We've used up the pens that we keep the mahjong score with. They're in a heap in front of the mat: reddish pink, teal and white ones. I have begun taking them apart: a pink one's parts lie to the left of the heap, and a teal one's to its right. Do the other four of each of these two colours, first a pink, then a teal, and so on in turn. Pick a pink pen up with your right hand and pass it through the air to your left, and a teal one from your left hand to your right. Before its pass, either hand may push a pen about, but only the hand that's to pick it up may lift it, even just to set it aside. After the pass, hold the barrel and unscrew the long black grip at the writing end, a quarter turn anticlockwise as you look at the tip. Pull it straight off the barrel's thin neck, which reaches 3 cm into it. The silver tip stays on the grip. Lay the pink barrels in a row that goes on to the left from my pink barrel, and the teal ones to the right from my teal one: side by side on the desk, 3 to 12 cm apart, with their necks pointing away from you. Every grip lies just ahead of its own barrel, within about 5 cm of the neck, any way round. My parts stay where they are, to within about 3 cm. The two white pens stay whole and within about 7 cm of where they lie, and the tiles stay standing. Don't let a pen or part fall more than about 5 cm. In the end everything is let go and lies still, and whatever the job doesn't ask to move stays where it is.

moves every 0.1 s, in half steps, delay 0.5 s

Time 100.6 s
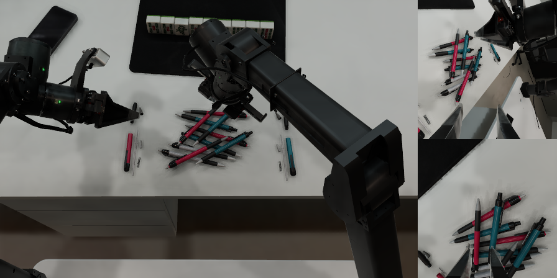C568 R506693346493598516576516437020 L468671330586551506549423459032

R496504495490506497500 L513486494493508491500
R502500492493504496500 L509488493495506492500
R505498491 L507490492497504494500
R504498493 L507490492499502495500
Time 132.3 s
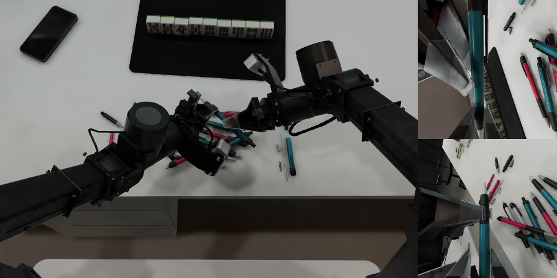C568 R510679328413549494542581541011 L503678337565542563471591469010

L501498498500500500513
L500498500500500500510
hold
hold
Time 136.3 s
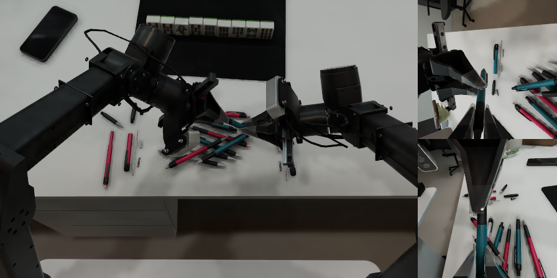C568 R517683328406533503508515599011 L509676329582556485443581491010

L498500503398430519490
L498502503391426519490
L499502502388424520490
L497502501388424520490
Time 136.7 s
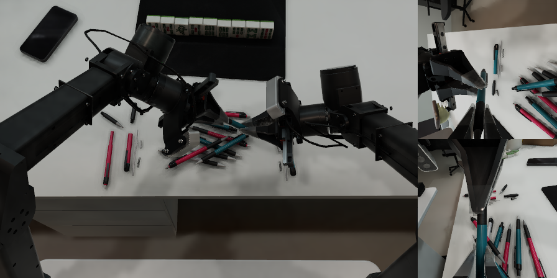C568 R517683328406533503508515599011 L509676329582556485442580484010

L497504501388424520490
L497504501388424520490
L485494503428450516490
L472486504467478509490
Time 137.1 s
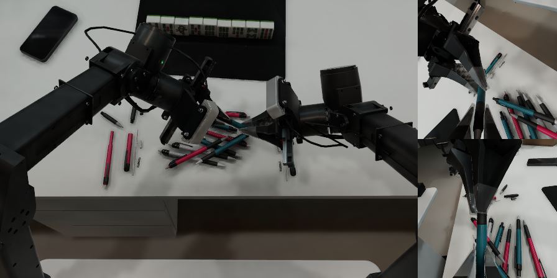C568 R517683328406533503508515599011 L509676329582555485457543421010

L458476505491494504490
L448468506
L463480504
L484492500
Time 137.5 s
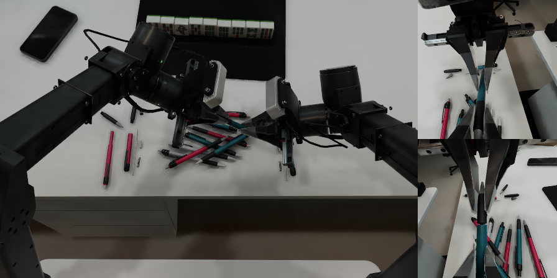C568 R517683328406533502508515599011 L508675330582555486494483402010

L502496497
L503494499
L503494499
L502494501
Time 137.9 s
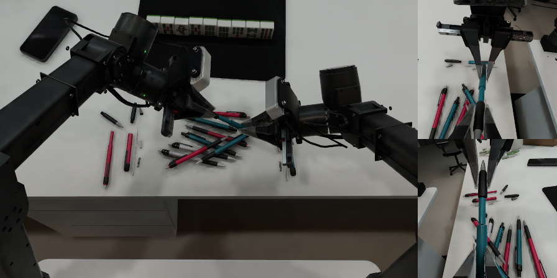C568 R517683328406533502508514599011 L500671332582556486499478402010

L502494501
L502496501
hold
hold
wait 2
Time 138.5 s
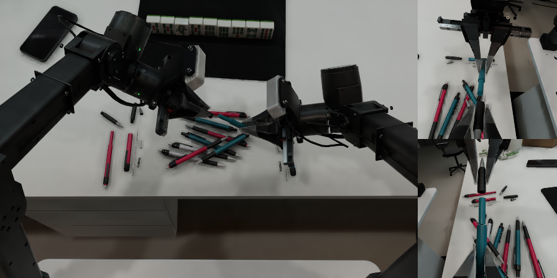C568 R517683328406533503508514599011 L500671331582556486498478402010

R512508500494510490490 L508504502502496501490
R524514498487522479490 L518510506502494501491
R534520497482530475491 L524514507502490501490
R536524498480534474491 L524518507499490502490
R536524498480534474490 L523516509502488501490
R536522498482536475491 L523516509502488501490
R536524498481536477490 L523516509502488501490
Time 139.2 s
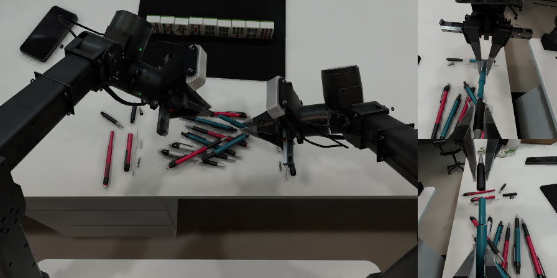C568 R519683328408538507514516598011 L502671332582556487498481402010

R536524498483538478491 L523514509502490501491
R536522498484538479490 L523514509502490501491
R536522498486540480491 L523516509502488501490
R538522499486540480491 L523518509502488501490
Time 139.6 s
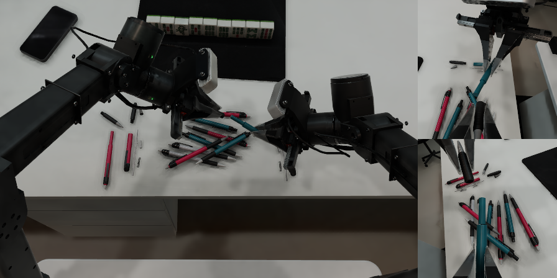C568 R525686327418554520536522591011 L507674332582557493504482402010

R538522499488542481491 L523518511502488501490
R540522498490542482490 L523516511503488499490
R540522498491542483491 L522520510500488500491
R539520500491544483490 L523522509500488500490
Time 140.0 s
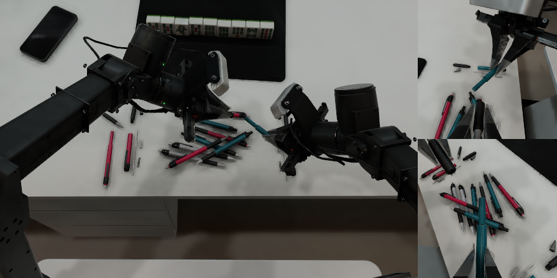C568 R532690326432566532559523578011 L511676333582557498509484402010

R538520499493544484491 L523522511500488500490
R540520498495546485491 L523522511502488501490
R540520498497546485490 L523522511502488501491
R539518500499546486491 L524522510502488501491
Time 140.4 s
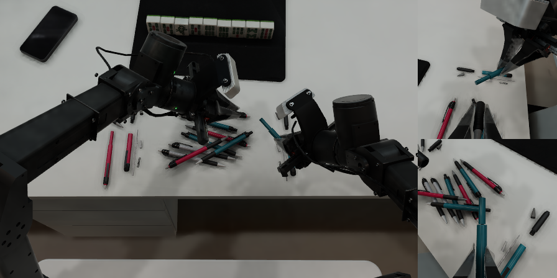C568 R538693325449575542578519559011 L515678334582557504514486402010

R541518501501546487491 L522522510502488501491
R541520501503546488491 L522520510500488500491
R538520502505546487491 L522520510501488498491
R543534502506536490491 L522520510503488499491
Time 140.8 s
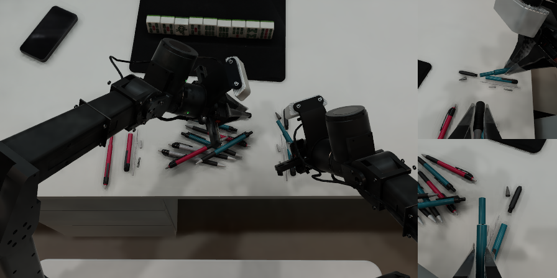C568 R544696324469581550592513537011 L520680335582557509520488403010

R550552502505528491491 L522520510503490499491
R538542502503518495490 L515516511500492500491
R520526509506510497491 L515516511500490500491
R507522511507504500490 L519516511503488499491
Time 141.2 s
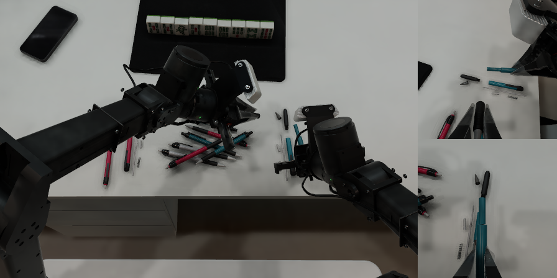C568 R550700322490583555599504512011 L524683336581556515525489404010

R507522509 L523516511503488499491
R506514506 L523518511503488499490
R503506506504502498514 L522518513503488499491
R504502505502502497514 L524514514504488498491
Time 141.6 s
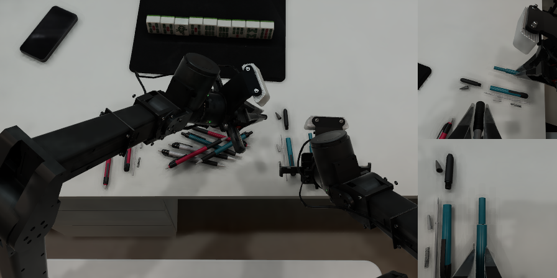C568 R556708322498583556600501501011 L527686337580556518529490405010

R509478484497502498511 L522512513504490498491
R516456465490504497500 L518510513503490499490
R517446455488502497500 L516510512503490499491
R525454445478502498500 L520510514503488499491
